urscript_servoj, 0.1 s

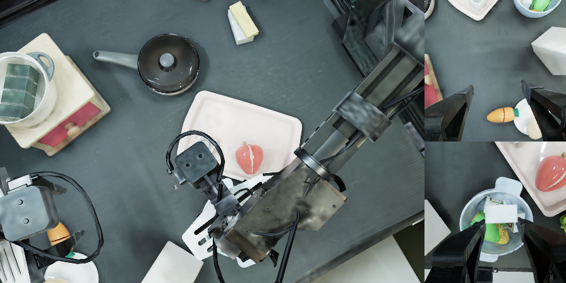R joints 18 27 -12 -9 78 105, -128 -16 100, 16 -1 -99, 12 -99 3, 36. L joints -6 -35 49 2 43 -3, -21 193 179, -4 -53 -84, -100 8 0, 59. Camera -113 7 723, 15 -8 -98, -48 -88 0
servoj([0.3181, 0.4750, -0.2165, -0.1497, 1.3552, 1.8241]) # right
rq_move(100) # right
servoj([-0.1109, -0.6148, 0.8504, 0.0409, 0.7557, -0.0517]) # left
rq_move(0) # left

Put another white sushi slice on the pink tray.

servoj([0.3248, 0.4630, -0.2219, -0.1522, 1.3555, 1.8267]) # right
rq_move(255) # right
